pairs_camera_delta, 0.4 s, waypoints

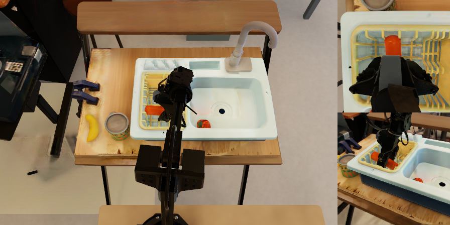R -13 -6 762, -28 49 82, -2 -86 51, 43. Camera 723, 0 -44 -90

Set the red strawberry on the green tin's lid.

position x=+16 y=-20 z=-36 rotation rx=-0.1 ry=+1.5 rz=+3.7 grip=+1
